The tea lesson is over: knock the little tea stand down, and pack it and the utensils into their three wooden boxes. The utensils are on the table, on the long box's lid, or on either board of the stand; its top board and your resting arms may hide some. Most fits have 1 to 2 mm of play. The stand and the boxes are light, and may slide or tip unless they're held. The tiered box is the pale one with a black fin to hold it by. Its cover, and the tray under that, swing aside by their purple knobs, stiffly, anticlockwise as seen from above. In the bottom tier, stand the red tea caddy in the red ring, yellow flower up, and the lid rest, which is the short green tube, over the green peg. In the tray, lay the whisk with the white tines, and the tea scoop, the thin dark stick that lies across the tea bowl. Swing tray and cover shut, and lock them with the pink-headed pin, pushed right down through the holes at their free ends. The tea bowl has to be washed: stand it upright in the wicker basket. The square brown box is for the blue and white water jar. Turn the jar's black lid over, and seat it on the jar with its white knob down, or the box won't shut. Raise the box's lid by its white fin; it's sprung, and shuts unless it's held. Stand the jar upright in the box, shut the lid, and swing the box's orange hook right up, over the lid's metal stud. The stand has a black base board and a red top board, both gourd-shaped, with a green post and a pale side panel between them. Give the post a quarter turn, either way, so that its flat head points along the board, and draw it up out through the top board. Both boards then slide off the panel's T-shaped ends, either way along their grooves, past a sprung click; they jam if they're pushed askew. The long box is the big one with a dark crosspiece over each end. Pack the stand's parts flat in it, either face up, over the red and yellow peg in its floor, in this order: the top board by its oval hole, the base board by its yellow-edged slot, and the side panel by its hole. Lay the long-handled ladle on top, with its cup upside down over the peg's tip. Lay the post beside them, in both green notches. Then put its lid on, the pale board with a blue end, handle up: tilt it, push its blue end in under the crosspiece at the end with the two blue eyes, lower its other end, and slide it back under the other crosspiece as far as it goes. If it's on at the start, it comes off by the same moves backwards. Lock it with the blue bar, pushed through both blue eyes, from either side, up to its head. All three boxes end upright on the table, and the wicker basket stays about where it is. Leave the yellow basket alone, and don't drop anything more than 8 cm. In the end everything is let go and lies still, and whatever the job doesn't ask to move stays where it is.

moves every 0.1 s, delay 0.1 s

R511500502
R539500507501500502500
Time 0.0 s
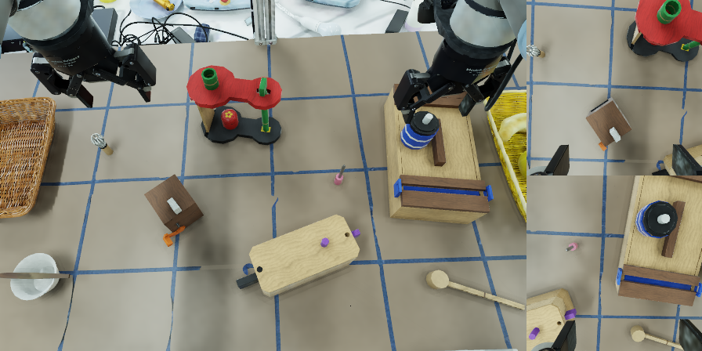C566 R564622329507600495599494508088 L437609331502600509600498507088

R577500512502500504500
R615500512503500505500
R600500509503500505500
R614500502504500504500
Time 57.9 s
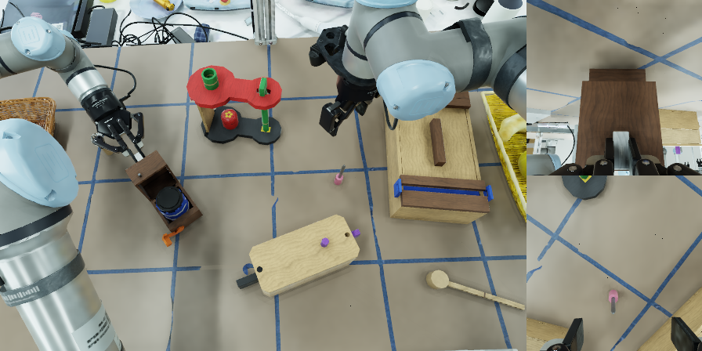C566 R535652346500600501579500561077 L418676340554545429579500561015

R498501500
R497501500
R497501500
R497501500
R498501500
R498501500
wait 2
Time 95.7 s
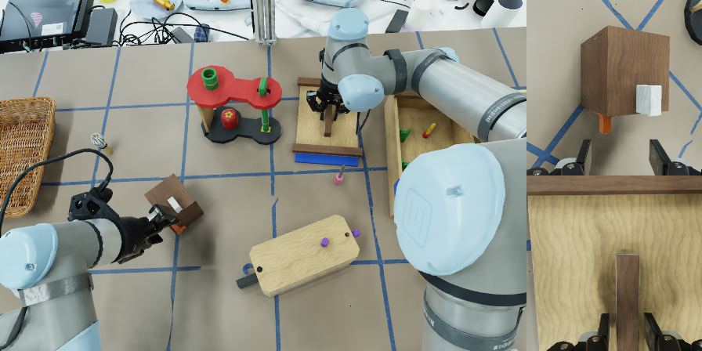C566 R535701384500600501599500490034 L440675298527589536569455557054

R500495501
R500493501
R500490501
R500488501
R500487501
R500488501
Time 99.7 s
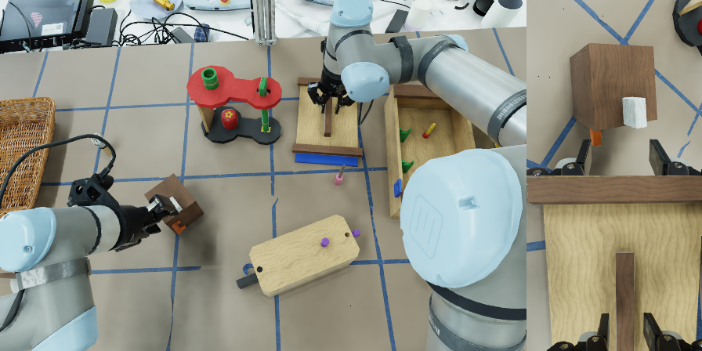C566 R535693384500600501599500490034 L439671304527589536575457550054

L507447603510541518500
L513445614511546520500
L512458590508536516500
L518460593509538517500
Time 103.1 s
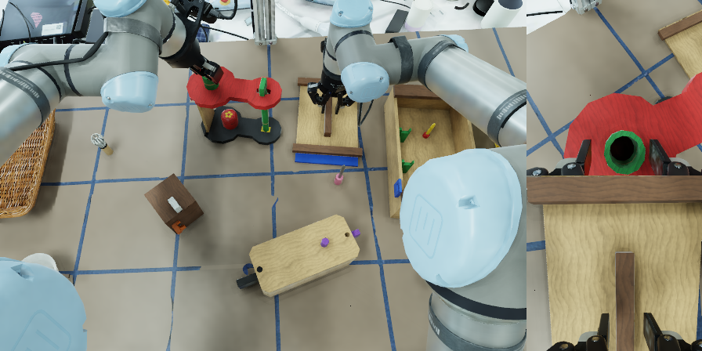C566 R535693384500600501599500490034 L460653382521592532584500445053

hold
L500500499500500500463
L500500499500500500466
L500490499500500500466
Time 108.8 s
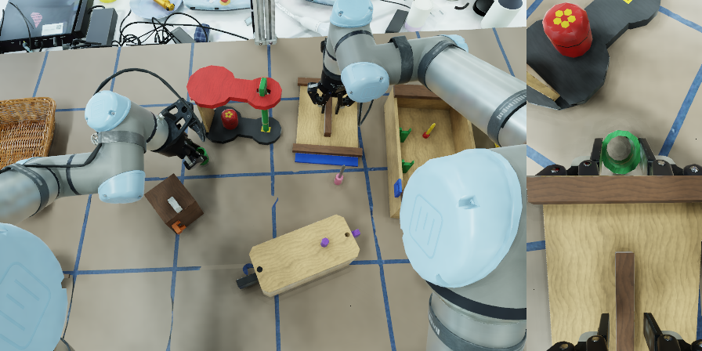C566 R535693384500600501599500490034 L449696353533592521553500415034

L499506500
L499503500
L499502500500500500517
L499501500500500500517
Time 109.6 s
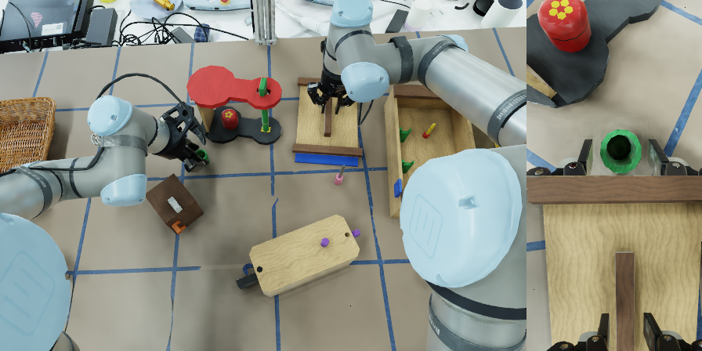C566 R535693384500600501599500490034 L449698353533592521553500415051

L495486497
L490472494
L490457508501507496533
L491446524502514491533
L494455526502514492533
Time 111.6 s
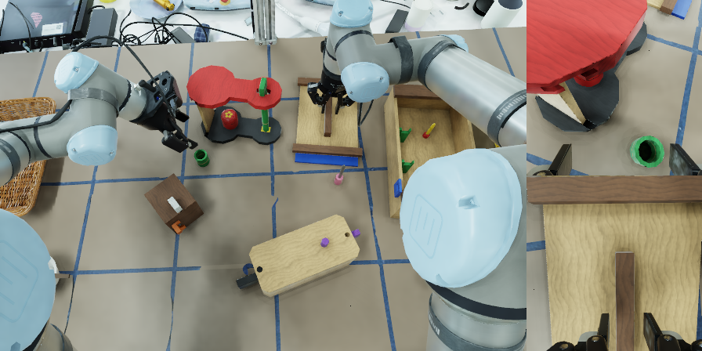C566 R535693384500600501599500490034 L446684363547587512532495405084

L500492540500529484500
L499489541501529482500
L498487540503527480500
L497485538504525479500
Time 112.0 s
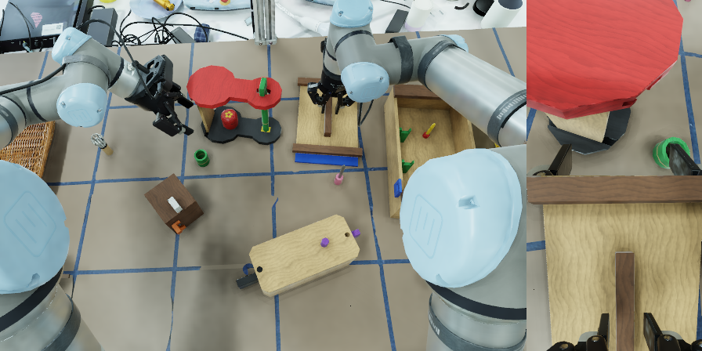C566 R535693384500600501599500490034 L446682372559581498508492401084

L497485534505522480500
L497485530505518481500
L497486524505514484500
L497489518504510488500
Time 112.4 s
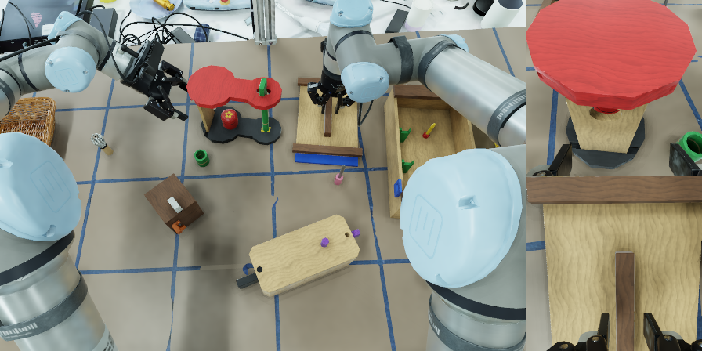C566 R535693384500600501599500490034 L445679381570570488487496401084

L498492512502506492500
L499495507501503496500
L500497504
L500498502
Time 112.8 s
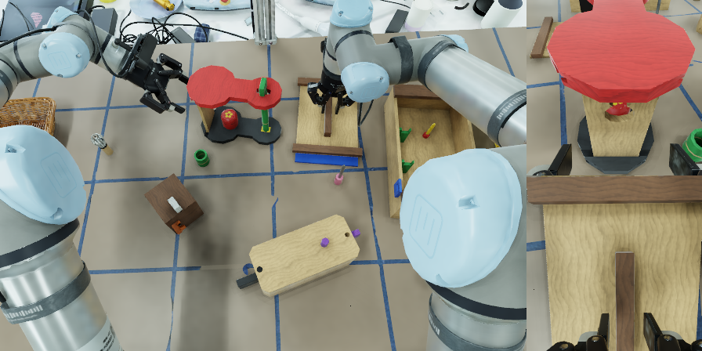C566 R535693384500600501599500490034 L445677384575564485481500402084

hold
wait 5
R494486505504500498500
R480447517517499494500
R460389528534500489500
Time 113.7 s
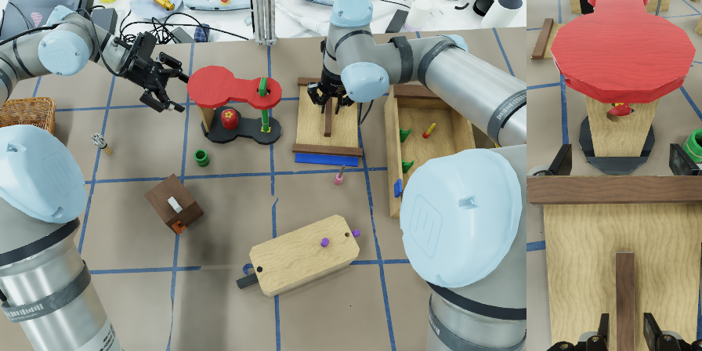C566 R535692384501600502599499490034 L445677385575564485481500402084

R463395526532500490500
R448347523544502490500
R459379514534502493500
R450342504543504495500
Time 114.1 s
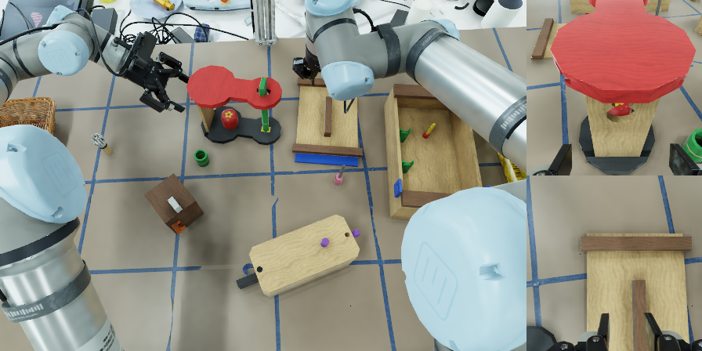C566 R526667391509595529599494489034 L445677385575564485481500402084

R462378499533504497500
R460359489537505500500
R471395489528504501500
R476405486525504502500
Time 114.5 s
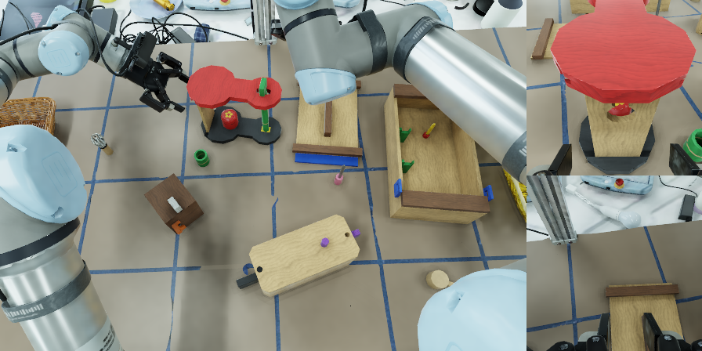C566 R515634392513582556599495484034 L445677385575564485481500402084

R484436489517503502500
R490459492510502501500
R495477495506501501500
R498489497
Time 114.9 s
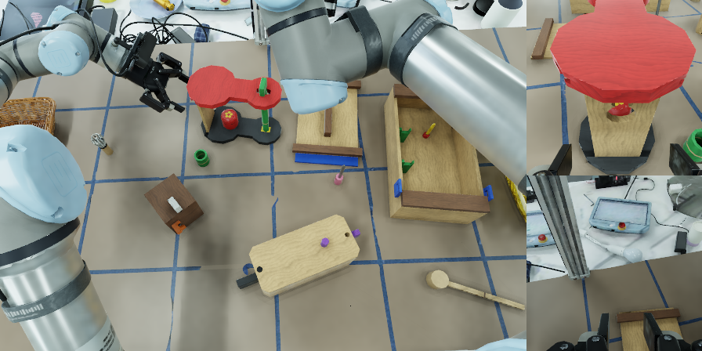C566 R511616389513572568598500481034 L445677385575564485481500402084

R499495498
R500498498
hold
R485521489
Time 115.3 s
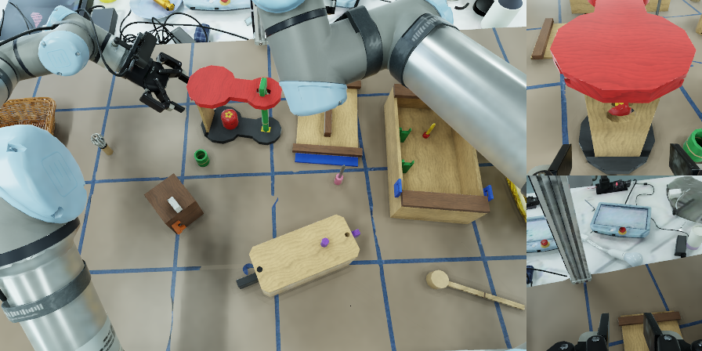C566 R511614389513571570598500481034 L445677385575564485481500402084

R454567462
R428610431
R435602436
R452577448
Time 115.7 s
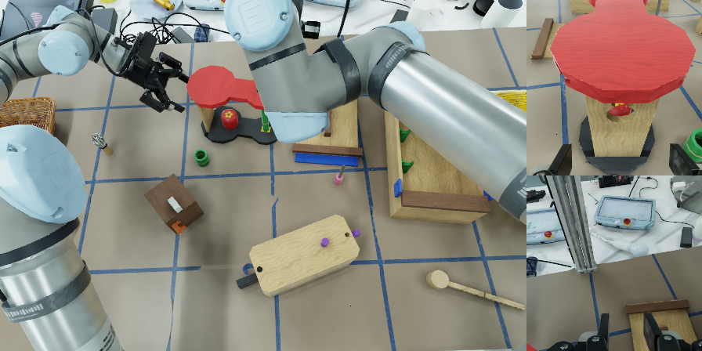C566 R502626382513570570598501481034 L445677385575564485481500402084

R462565451
R476543466
R484530476
R491518486
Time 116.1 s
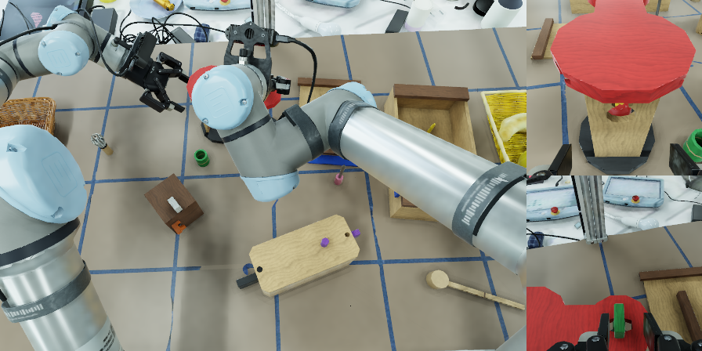C566 R492643370513570570598501481034 L445677385575564485481500402084

R496510493
R498505497
hold
hold
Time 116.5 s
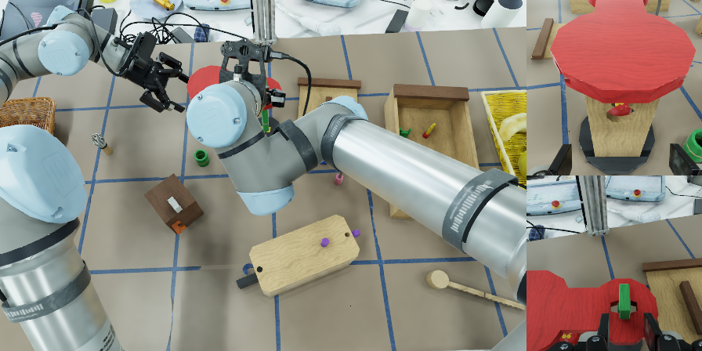C566 R490647366513570570598500481034 L445677385575564485481500402084

R501499502
R501499502
R501499502
R501498502
R501499502
hold
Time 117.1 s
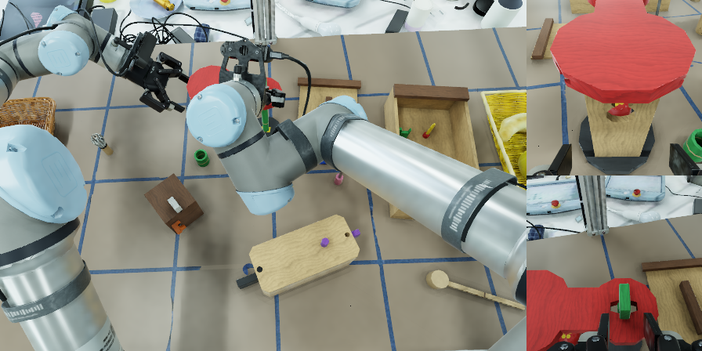C566 R490647367513570570598500481034 L445677385575564485481500402084

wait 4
R500503503 L504503499
R501507506 L508506498
R502510510 L511509497
R503512512 L514512497
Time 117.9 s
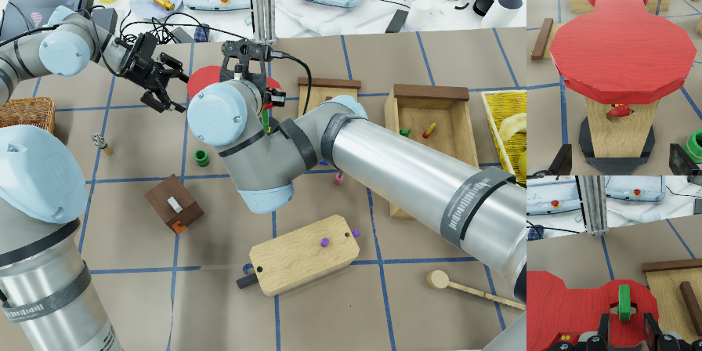C566 R490648368513570570598500481034 L445678384575564485481500402084

R503514514 L516513497
R503515515 L517515496
R503514514 L516514497
R503515515 L516516496
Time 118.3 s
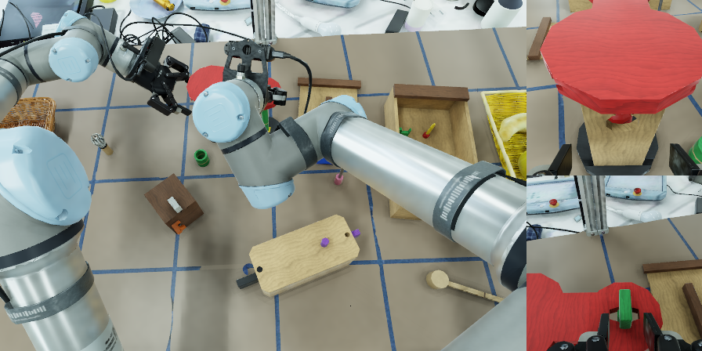C566 R491651371513570570598500481034 L449680384575564485481500402084

R503515515 L517517496
R503514514 L515516496
R502511511 L512512497
R501507507 L508509498
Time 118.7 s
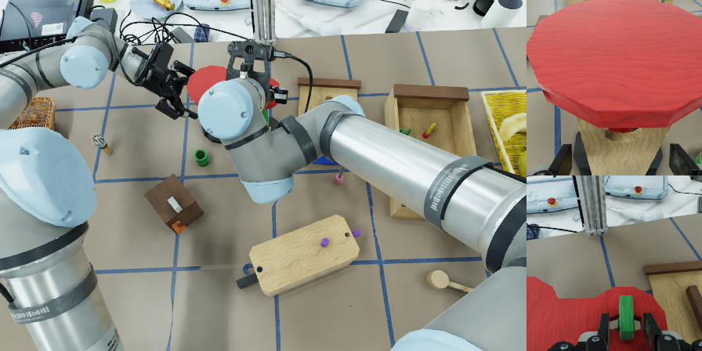C566 R491654374513570570598500481034 L453683383575564485481500402084

R501503503500500500466 L504505499500500500460
R500500501500500500466 L501503500500500500460
R500499500500500500466 L500502500499500500460
L499502500
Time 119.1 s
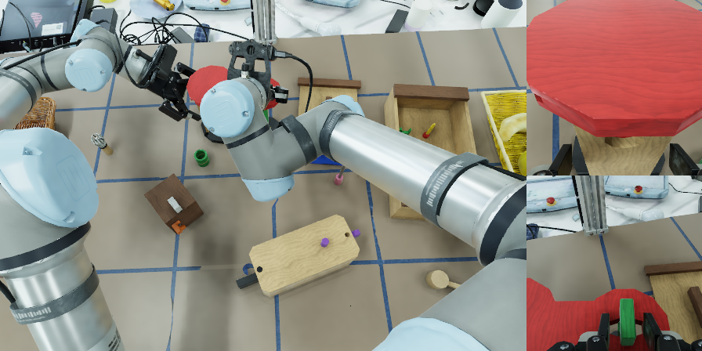C566 R492656375513570570598500481026 L454684383575565485481500402076

R500499500500500500483 L499502500499500499460
R500499500500500500488 L499502500500500500460
R500500500500493500488 L500502500500500500460
R500500500500485499488 L500502500500500500460
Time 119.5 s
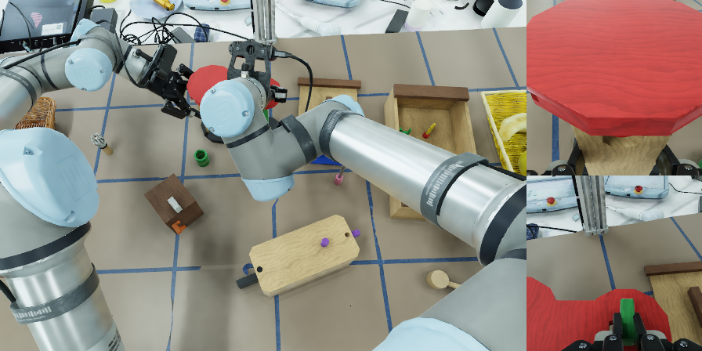C566 R492655375513571570598500481012 L454684383575564485480500402064

R500500500500478500490 L500502500
R500500499500474499490 L500502499
R500500499500471500490 L500502499
R500500499500470500490 L500502499
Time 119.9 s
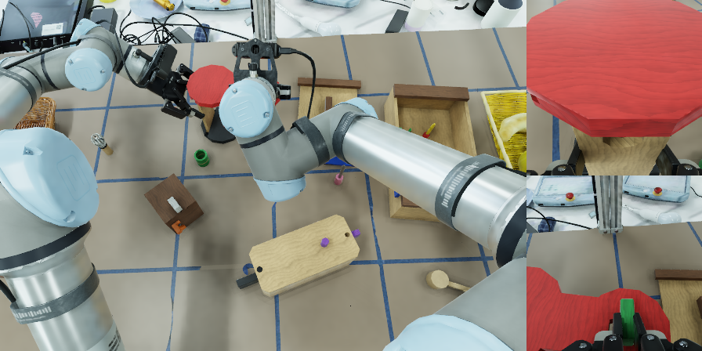C566 R492655376503571571600500497012 L454684383575564485480500402064

R500500499500469500490 L500502499
R500500499500469500490 L500502499
R500500498501469499490 L500502499
R500501498501469499490 L500502499
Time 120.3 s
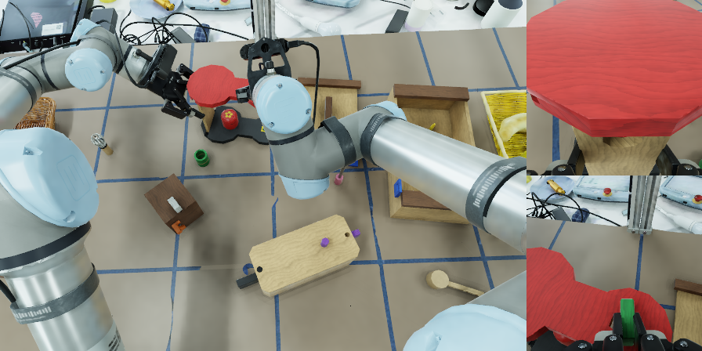C566 R491655376485571569598500522012 L454684383575564485480500402064

R500501498501469500490 L499502500
R500501498501469500490 L499502500
R501501498500469500490 L499502499
R501501498500469500490 L499502499
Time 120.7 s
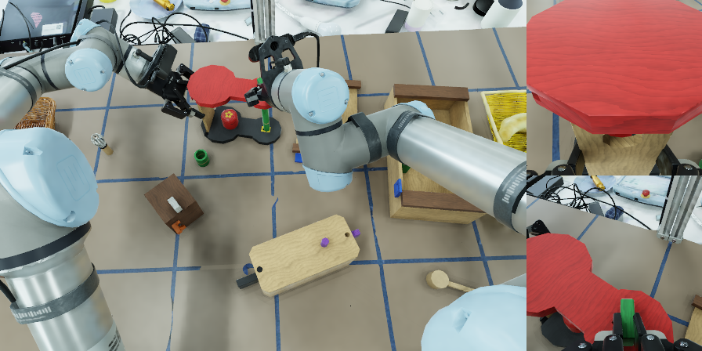C566 R491655376468571563589499546012 L454684383575564485480500402064

R501501498500469500490 L500502499
R501501498500469500490 L500502499
R501501499500469500490 L500502499
R501501499500469499490 L499502500
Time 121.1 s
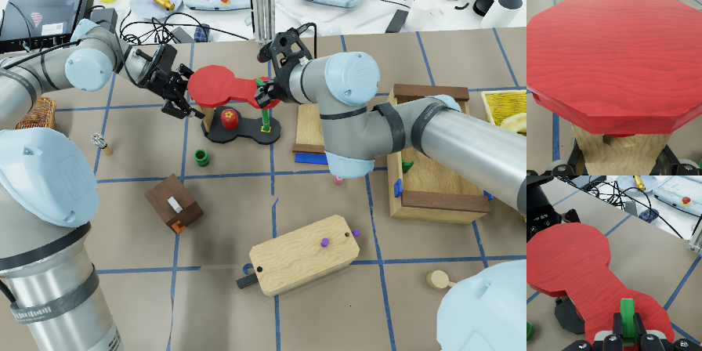C566 R491655375452571552573499568012 L454684383575564485480500402064

R501501499500469499490 L499502500
R500501500500469500490 L499502500
R501501500500469500490 L500502499
R501501500500469500490 L500502499
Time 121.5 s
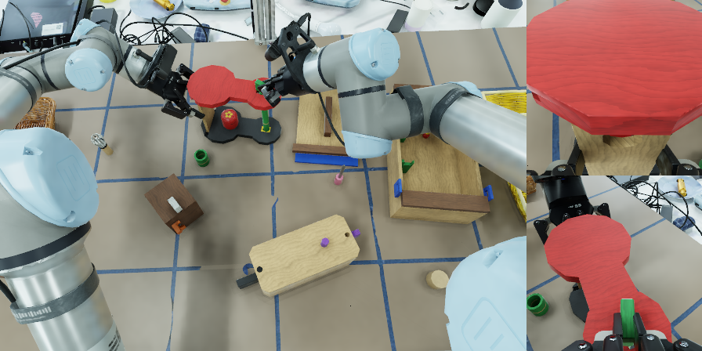C566 R491655375441571538553499585012 L454684383575564485480500402064

R501501500500469500490 L500502500
R501501499500469500490 L499502500
R501501500500477500490 L499502500
R501501500500484500490 L499502500
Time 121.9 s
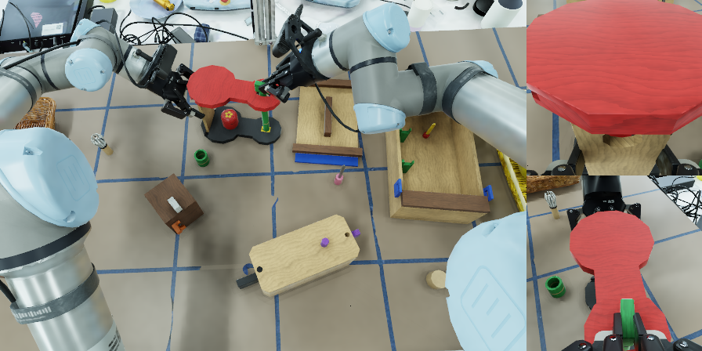C566 R491655375433571522530499596012 L454684383575564485480500402064

R500501500500491500490 L499502500
R500501500500496500490 L500502500
R500497500 L500502500
R500493500 L500502500
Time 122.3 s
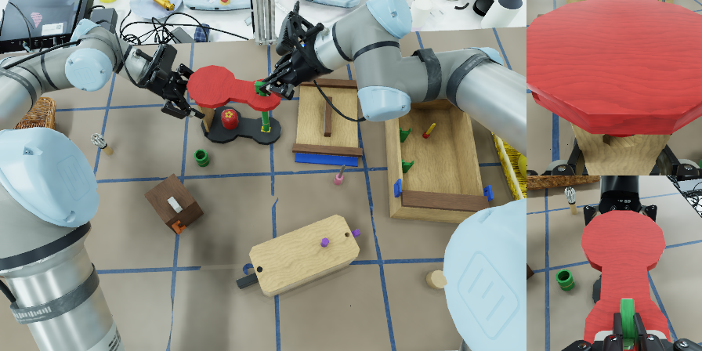C566 R491655375431571515520499598012 L454684383575564485480500402064

R500489500 L500502500
R500485500 L500502499
R500482500 L500502499
R500481500 L500503499
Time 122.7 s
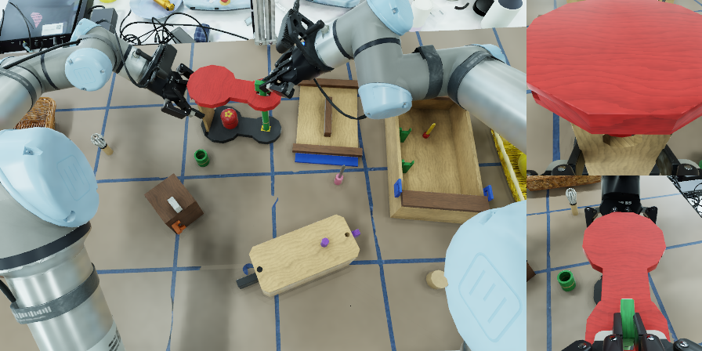C566 R491654375431571514519499598012 L454684383575564485481500402064

R500478500 L499503499
R500476500 L500503499
R500500500 L500500500
R500500500 L500500500
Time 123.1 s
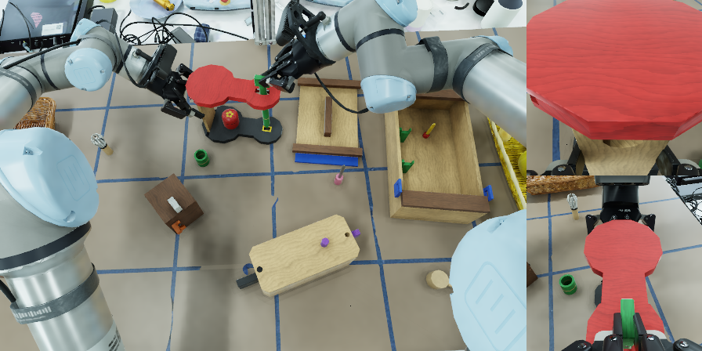C566 R492649375431571514519499598012 L454684383575564485480500402064

R500504500
R500504500
R500503500
R500503500
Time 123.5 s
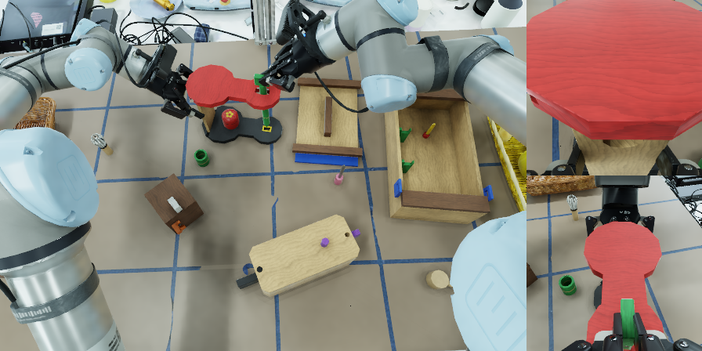C566 R491649375431571515519499598012 L454684383575564485480500402064

R500502500
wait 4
R500493499
R500486499
R500478499
R499471500
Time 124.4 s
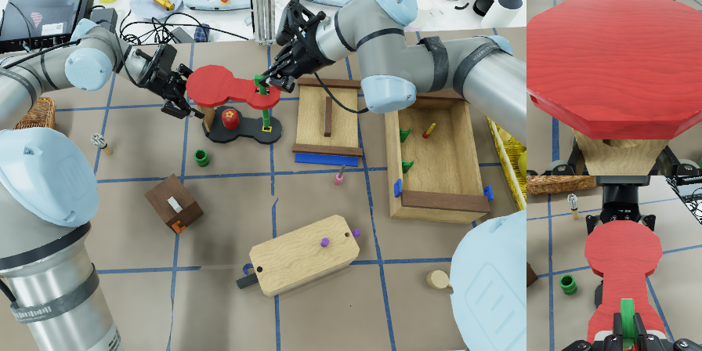C566 R491649375431571514519499598012 L454684383575564485480500402064

R499461500
R498453500
R498445500
R497441499
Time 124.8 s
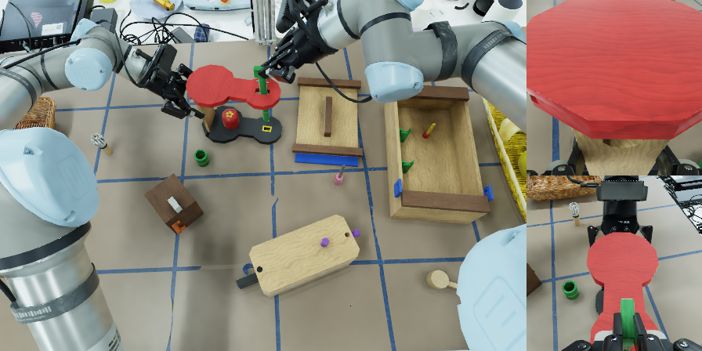C566 R491641375431571514519499598012 L454684383575564485480500402064

R497438499
R497437499
R497437499
R498437499
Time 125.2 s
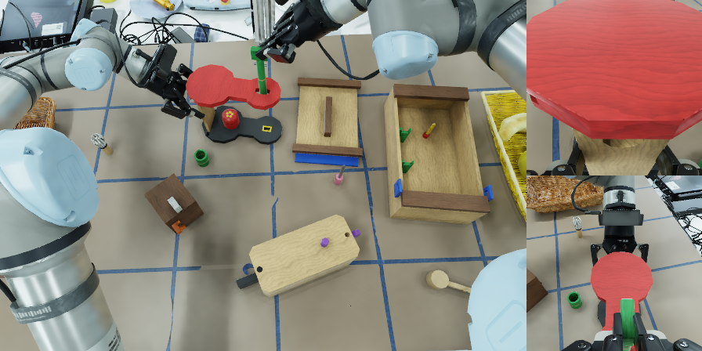C566 R491627375431571514519499598012 L454684383575564485480500402064

R498437499
R498437499
R513437499495505496490
R529436499490511492490
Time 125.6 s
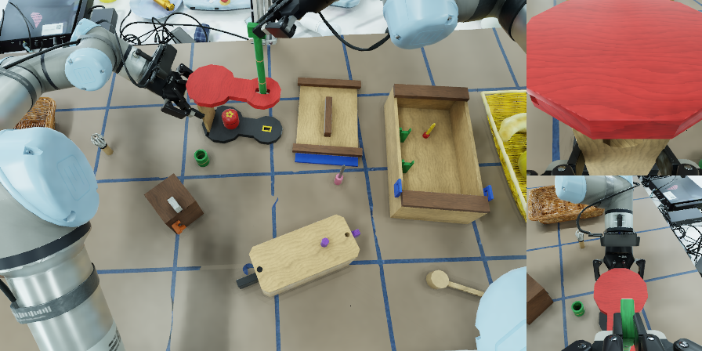C566 R491613375431571514520499598012 L454684383575564485480500402064

R544436499485516489490
R555436500482519487490
R544450499485515489490
R532465498490511493490
